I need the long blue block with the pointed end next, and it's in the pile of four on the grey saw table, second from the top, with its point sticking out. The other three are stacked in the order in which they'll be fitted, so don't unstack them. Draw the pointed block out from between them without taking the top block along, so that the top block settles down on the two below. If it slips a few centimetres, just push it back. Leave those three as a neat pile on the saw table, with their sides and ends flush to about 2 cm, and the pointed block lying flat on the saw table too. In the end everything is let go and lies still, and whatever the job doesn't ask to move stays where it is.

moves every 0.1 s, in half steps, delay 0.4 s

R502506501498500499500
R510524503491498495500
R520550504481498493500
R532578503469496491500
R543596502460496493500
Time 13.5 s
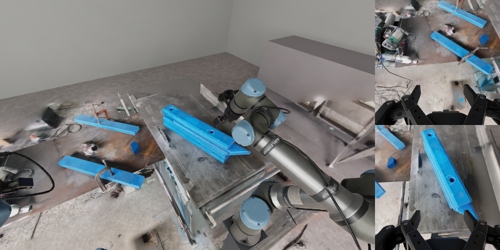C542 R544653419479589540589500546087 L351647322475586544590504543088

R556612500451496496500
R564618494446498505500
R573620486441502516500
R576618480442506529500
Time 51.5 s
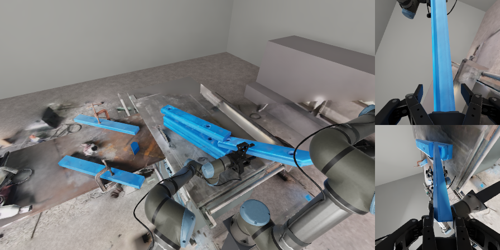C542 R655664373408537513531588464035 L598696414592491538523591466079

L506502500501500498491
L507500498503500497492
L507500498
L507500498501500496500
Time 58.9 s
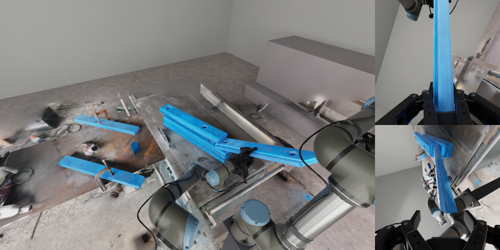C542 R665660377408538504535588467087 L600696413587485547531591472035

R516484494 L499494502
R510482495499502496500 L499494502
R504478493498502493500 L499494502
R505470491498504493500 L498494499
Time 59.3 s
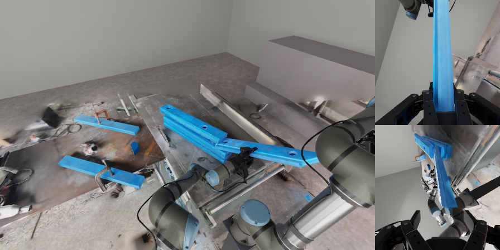C542 R668657377408540504536587467087 L599696413587485547531591472035

R505468489498504493500 L498494499
R505474491499504496500 L498494499
R500474492498502493500 L500494500
R495474490498502493500 L502496499
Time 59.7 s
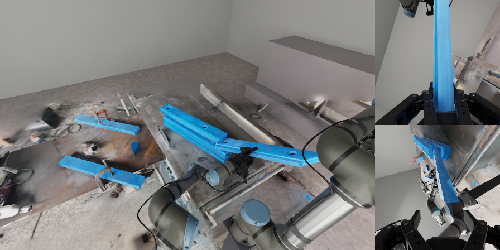C542 R669653376410542505538586466087 L600696413587485547531591472035

R491470487498502491500 L503496497
R491470487498504493500 L504496495
R494470486498504493500 L506498493
R493474488498502493500 L506498493
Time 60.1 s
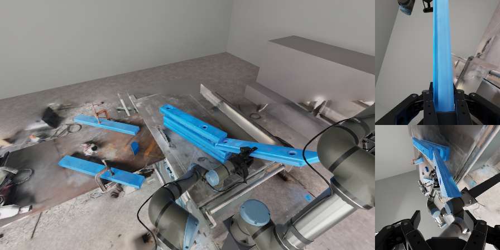C542 R670648375411546506541584464087 L599696413587485548531591472035

R491474487500502494500 L509500492
R489474488498502493500 L509500492
R487472488498504493500 L511500491
R487472488498504493500 L509502490
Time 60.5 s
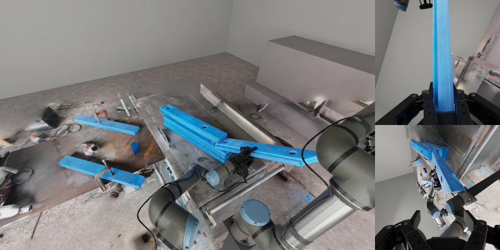C542 R668643373414550508544582462087 L599696413586485548532591472035

R485472487498502493500 L511502491
R487474488498502493500 L509504490
R485476487498502493500 L511504491
R485476487498504493500 L511504491
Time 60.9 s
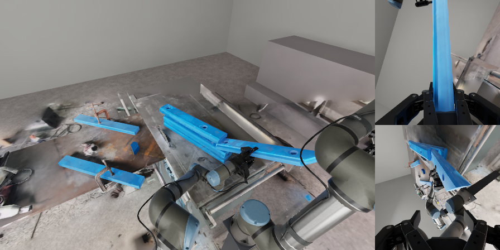C542 R667639371416553508546580461087 L600695412586484548532591472035

R483476487498504493500 L512504489
R485476485498504493500 L512506489
R490482491498502493500 L511506491
R489482488498502493500 L514506487
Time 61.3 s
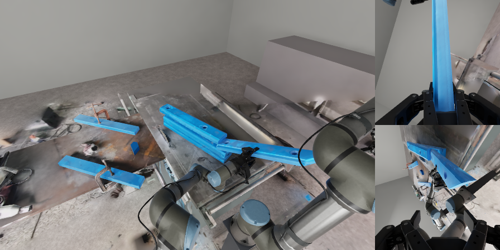C542 R664634369418556509549577459087 L601695412586484548532591472035

R486480490498502493500 L519506485
R488486490 L520508481
R497496495 L522508481
L520508481
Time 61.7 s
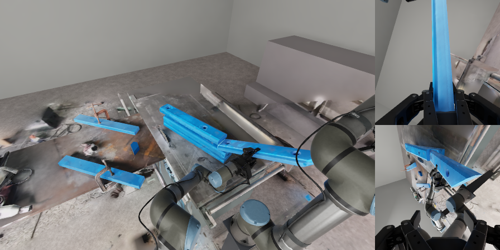C542 R661629367421560510551574457087 L603694410586484548532591473035

L522508481
L518498482
L517488484
L512482487
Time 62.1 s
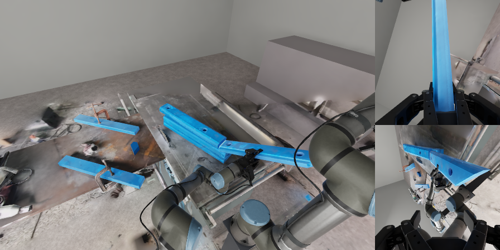C542 R659627366422562510552573456087 L605694408586484548532591473035

L510474488505500506490
L505472489507500510490
L506468487509500513490
L506468487507500510490
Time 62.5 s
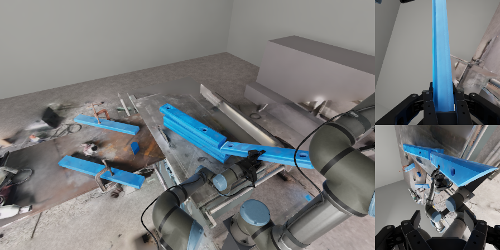C542 R659627366423562510553573456087 L608694406586484548532591472035

L505480489505500506490
L498482493504502509490
L490482493504502514490
L485472494508500517490
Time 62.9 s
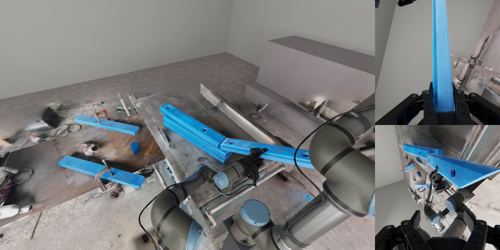C542 R659627366423562510553573456087 L609688404587487548527593476035

L489480495505500510490
L488486497505500512490
L484490498502502513490
L482484497504500514490
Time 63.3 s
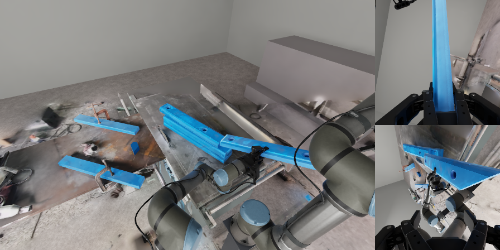C542 R660627366423562510553573456087 L607684403588492547520596479035

L485484496503500511490
L487488496505500512490
L486490498503502511490
L488490499504502509490
